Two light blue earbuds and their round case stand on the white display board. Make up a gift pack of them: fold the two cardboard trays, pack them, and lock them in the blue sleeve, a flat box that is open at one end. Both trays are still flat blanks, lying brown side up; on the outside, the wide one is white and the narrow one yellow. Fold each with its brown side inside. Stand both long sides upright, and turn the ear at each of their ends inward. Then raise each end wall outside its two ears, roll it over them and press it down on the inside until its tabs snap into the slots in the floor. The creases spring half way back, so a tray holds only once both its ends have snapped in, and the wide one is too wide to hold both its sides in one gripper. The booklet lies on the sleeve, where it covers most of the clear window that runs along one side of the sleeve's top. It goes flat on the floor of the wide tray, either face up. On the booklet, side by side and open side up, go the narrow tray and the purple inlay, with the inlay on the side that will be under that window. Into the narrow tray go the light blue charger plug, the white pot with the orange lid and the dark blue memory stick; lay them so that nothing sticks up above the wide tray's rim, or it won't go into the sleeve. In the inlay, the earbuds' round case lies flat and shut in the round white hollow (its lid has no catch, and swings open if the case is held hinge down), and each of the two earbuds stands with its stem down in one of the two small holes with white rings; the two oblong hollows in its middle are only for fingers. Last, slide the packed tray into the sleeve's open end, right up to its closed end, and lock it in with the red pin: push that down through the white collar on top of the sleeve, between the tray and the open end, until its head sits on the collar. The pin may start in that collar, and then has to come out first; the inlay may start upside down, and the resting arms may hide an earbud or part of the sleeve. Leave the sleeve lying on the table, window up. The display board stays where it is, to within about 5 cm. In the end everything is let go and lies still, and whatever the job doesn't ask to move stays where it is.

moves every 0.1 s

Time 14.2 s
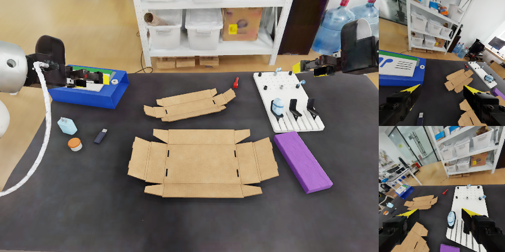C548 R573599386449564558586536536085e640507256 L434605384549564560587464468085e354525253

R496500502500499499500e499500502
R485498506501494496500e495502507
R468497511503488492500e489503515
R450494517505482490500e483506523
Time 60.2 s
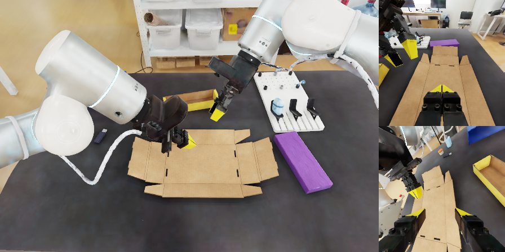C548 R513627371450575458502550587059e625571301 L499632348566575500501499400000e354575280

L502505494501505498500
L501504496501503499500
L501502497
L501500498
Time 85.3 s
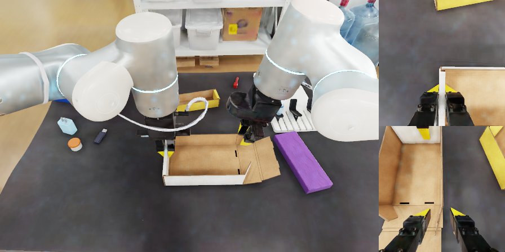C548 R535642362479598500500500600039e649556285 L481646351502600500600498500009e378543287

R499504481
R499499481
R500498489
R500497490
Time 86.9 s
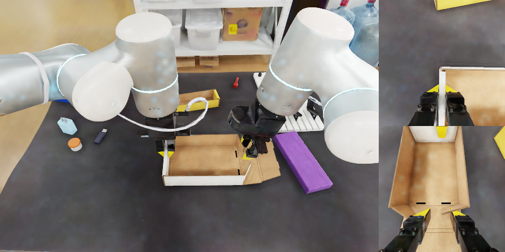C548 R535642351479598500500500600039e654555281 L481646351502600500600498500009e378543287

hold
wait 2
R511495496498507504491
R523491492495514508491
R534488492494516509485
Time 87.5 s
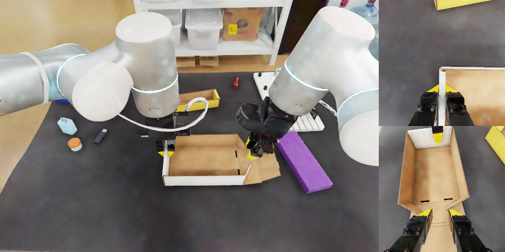C548 R539640348472596498512506599029e659554276 L481646351502600500600498500009e378543287

R536488492494517510490
R534488491494517510485
R535489490494516509489
R535489491494516509488
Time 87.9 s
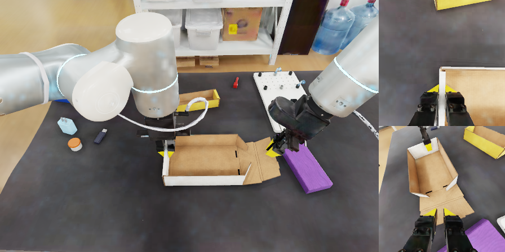C548 R551635345458591498532518593010e670553262 L481646351502600500600498500009e378543287

R535488491494517510493
R530499489493518506492
R526510487492518503500
R512519489493513501500
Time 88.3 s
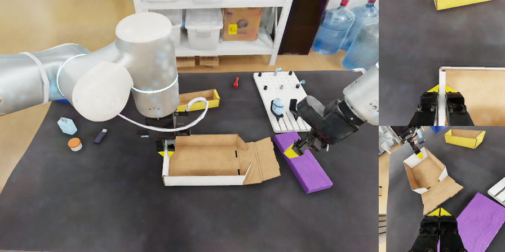C548 R560634342450586501552529580000e676551251 L481646351502600500600498500009e378543287

R505525494493510500500
R498527496494508499500
R496527497494509500500
R488520503492511501500
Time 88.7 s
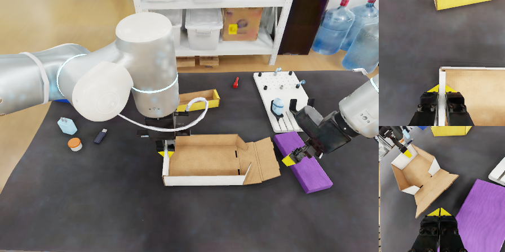C548 R560642341450586502561535571000e676552252 L481646351502600500600498500009e378543287

R483514509490514502500
R475506515490515503500
R472502515490515502500
R473500509490514502500
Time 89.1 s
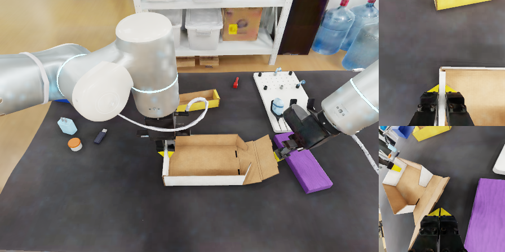C548 R553645345447585500574546549000e672555260 L481646351502600500600498500009e378543287

R475498504491514502500
R478499501490515502500
R479499499490514501500
R478498499490514501500
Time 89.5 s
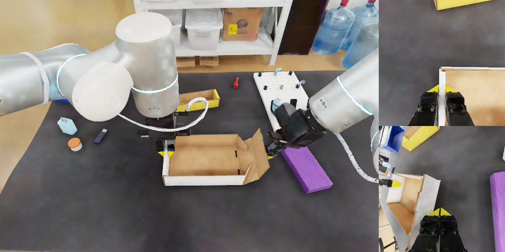C548 R543643346445583500582554520000e668555266 L481646351502600500600498500009e378543287

R478497500491514501500
R478494499492512502500
R478492499492510502500
R486489498495505501514
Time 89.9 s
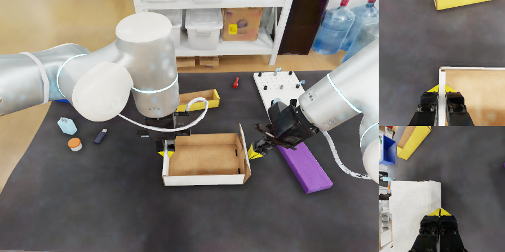C548 R536640346443582500582557499001e665554269 L481646351502600500600498500009e378543287

R495487500499500500512
R497487501501499500517
R494488503501500500509
R491495502501500500512
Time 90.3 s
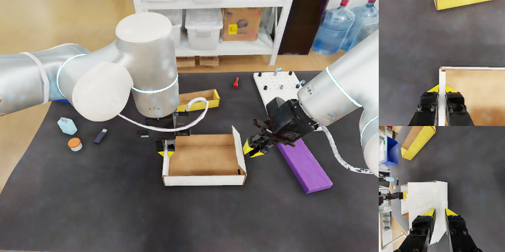C548 R534636346443582500582557499020e664552270 L481646351502600500600498500009e378543287

R490500501500500500508
R489506500500500496509
R489510500500499492506
R491511499500498487500
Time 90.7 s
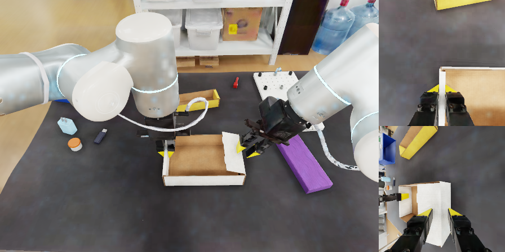C548 R531637346449586501586551499031e660551273 L481646351502600500600498500009e378543287

R495512499500499483500
R497512500500499481496
R497513500500499483500
R497509501500499489500
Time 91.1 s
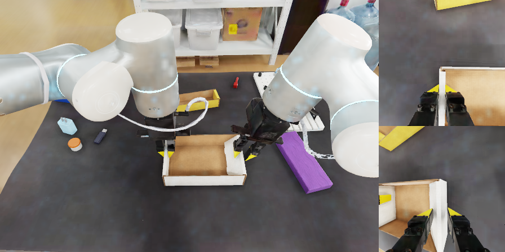C548 R530641346469595500595531499028e652545279 L481646351502600500600498500009e378543287

R498509501500499491500
R500510502500500491500
R499510501500500492500
R500509501500500492500
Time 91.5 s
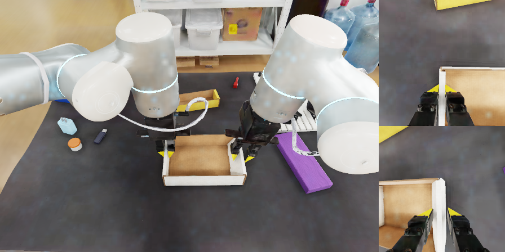C548 R530643346479598500598521499028e647544282 L481646351502600500600498500009e378543287

R500507501500499494500
R501506501500499489472
R504507501500500483472
R500504501500499488485
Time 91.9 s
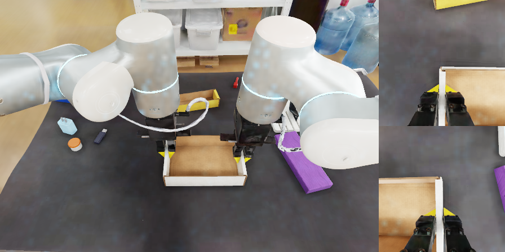C548 R531645346496600500600504499010e640541285 L481646351503600500600497500009e378543287

R499503502500499496490 L497501501
R500503502500500499492 L498501501
R500502502500500499492
R500502501500500500492
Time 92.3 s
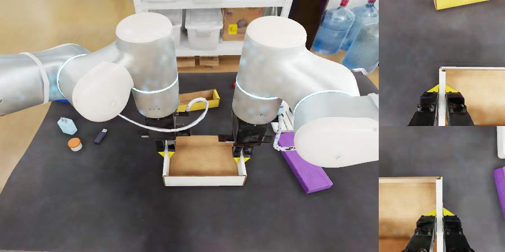C548 R531646346498600500600502499009e637540286 L481646351502600500600498500009e378543287

R500502501
R500502501
R500502501
R500502501
R500502501
R500502501
R500502501
R500502501500500500516 L499500501500500501516
R500502501500500500516 L499500501500500501516
R501502501500500499512 L499500501501500500513
R501502501 L501498502
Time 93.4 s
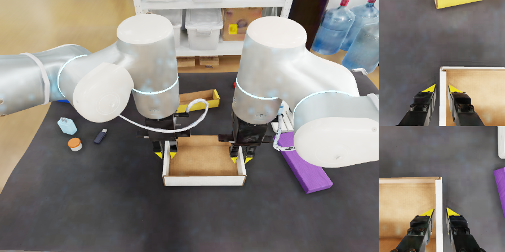C548 R531646346498600500600502499023e637540286 L480647351502600500600498500024e378543287

L500498501
hold
hold
R500482500 L500482500
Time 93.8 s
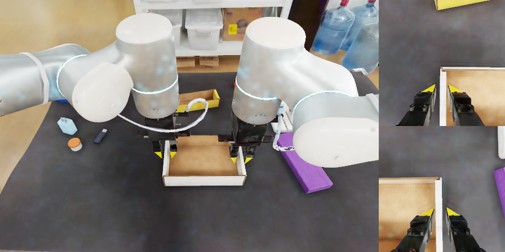C548 R531646346498600500600502499023e637540286 L480646351502600500600498500024e378543287

R500465500 L500465500
R515455507498497501540 L500449505503508501500
R533456512496493501540 L499442508505516502500
R542472516495495500540 L495452515505515502500
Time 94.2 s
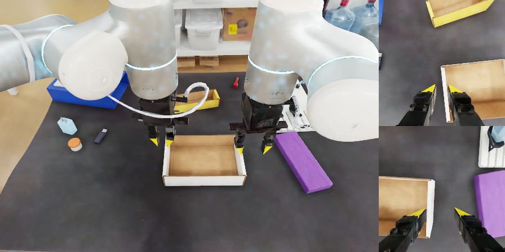C548 R540634347500600493600500508062e641536282 L479630352499600502599501485024e378535283

R540486516496497500528 L490465520505511502500
R538495513496497500516 L486475522504509502500
R528497508497499500506 L489483516503507502500
R528497509497499500500 L488488519503507501500
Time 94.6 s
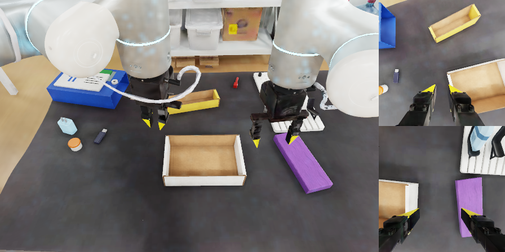C548 R552632350501599488599500513084e645535278 L475621359497600506596504472024e377532281

R533498508496496499500 L484494522502510502500
R539499511496496499500 L480496527502510502500
R529499509497498500500 L484498521502506501500
R526509507497499500500 L484499521502506501500
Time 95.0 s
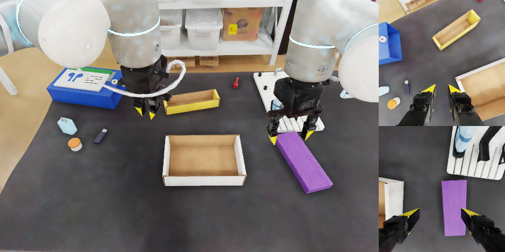C548 R564632353503598483598500519084e648536277 L468620367496599510591508459024e376533281

R527518506496496499500 L482500524503510502500
R532524507494496499500 L478499530503511502500
R520517504496498499500 L477501530503511502500
R508508502 L477501532503511502500
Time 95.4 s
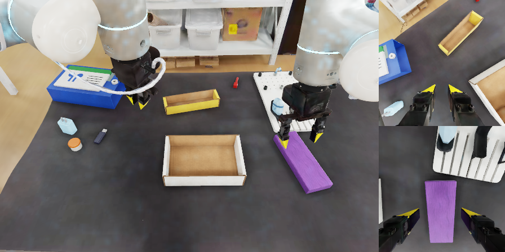C548 R573639355505597478597500523084e649539278 L460619378494599515582513444024e375534281

L478501529503510501500
L479501529503510501500
L477501530503512502500
L478502528502510502500
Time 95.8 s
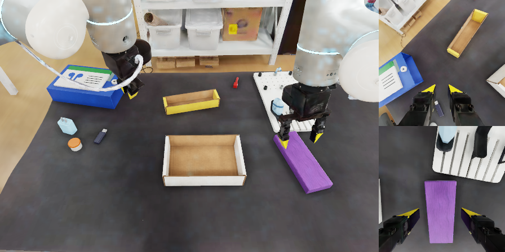C548 R573639355505597478597500523084e649539278 L453619388495598520571518432024e374537282

L478502529502510502500
L478501531503512502500
L479501529503510501500
L477502529503510501500
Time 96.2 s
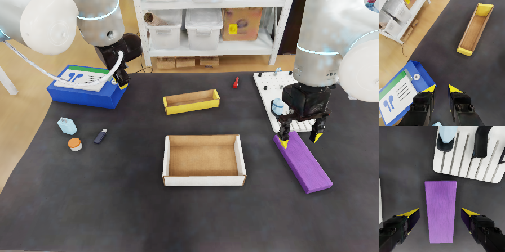C548 R573639355505597478597500524084e649539278 L444619400495597525556523421024e373540283

L476502530503511502500
L477503528503510502500
L478502529503510501500
L478502530502512501500
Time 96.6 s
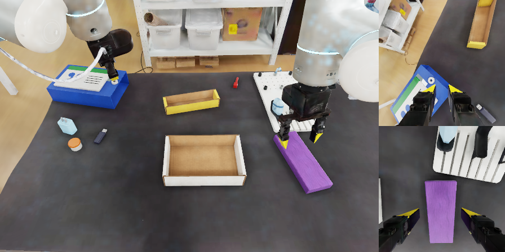C548 R573639355505597478597500524084e649539278 L437619410497596529542528414024e372544284

L478502529502510502500
L477503529503510501500
L478502530503512501500
L478503528502510501500
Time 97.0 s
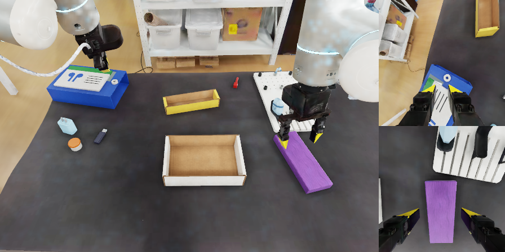C548 R573639355505597478597500524084e649539278 L428619421499594533524532409024e372549287

L478503529503509501476
L479502531503511501476
L479503529503510502489
L478504529503509501500
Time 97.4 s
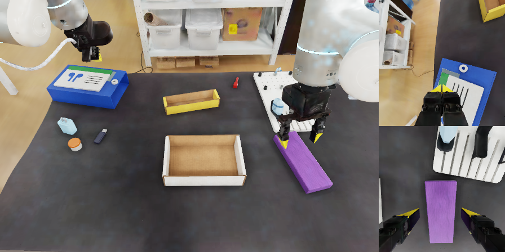C548 R573639355505597478597500524084e649539278 L418619433502593537506537407000e374556290

L480504529503511501500
L481503527502509500500
L487503518501504500500
L491505514501504500500
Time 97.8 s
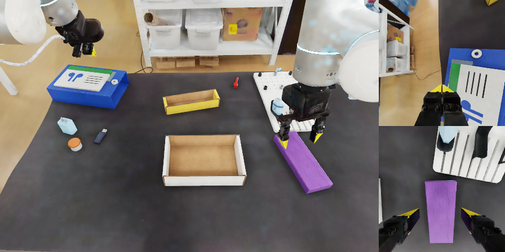C548 R573639355505597478597500524084e649539278 L411620442505592540494540408000e378561294

L494506513501506501500
L494506512501505500500
L495506510501504500500
L496504509501503500500
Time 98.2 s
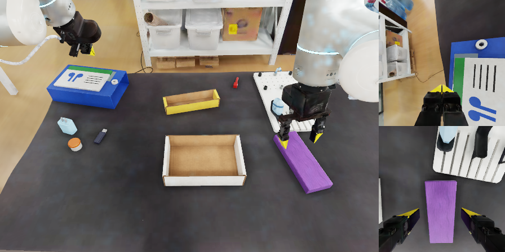C548 R573639355505597478597500524084e649539278 L409621445507591540487541410000e380564295

L497504507501502500500
L498503506501502500500
L499503505
L498503505501502500500
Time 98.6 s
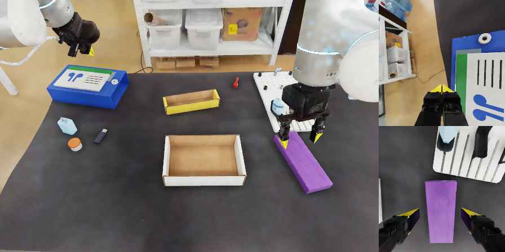C548 R573639355505597478597500524084e649539278 L407622447507591541484541410000e382566296

L498502506
L498502505500502499500
L499502503
L502501501
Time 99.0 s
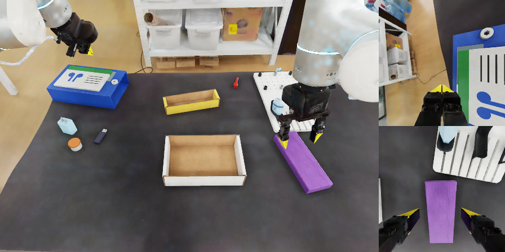C548 R573639355505597478597500524084e649539278 L406623449509591541482542411000e383567297

L503500500
L503500500
L503500500
L503500500
L502500500
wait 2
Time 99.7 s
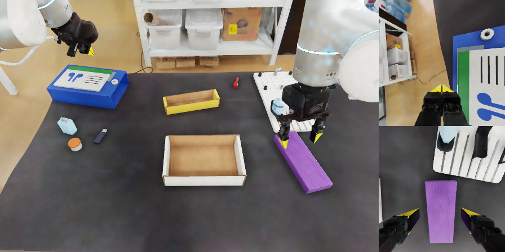C548 R573639355505597478597500524084e649539278 L407623449509591541482542411000e383568297

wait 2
R500509501 L501512499
R500519501 L501524498500499500500
R502527499 L500532497
R503530498 L498533497
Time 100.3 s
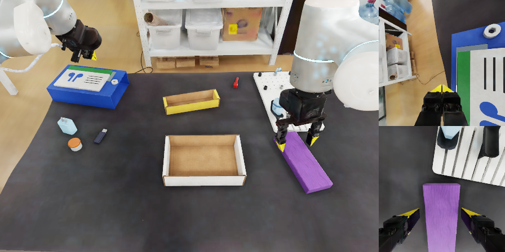C548 R572645356505598479597500524084e649541279 L408629449509590542482543411000e382570297

R503519498499501500474 L495521490
R502509498499501500474 L494510484
R501501500500500500484 L491503480
R501500500500500500489 L488500479
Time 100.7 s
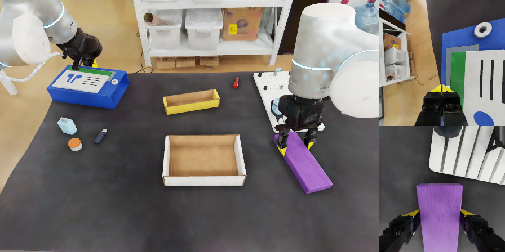C548 R573648356505597478597501524070e649543280 L408633444509591541483542411000e375570294

R501500500500500500489 L488501478
R501500500500500500489 L489502478
L489502479
L489503478
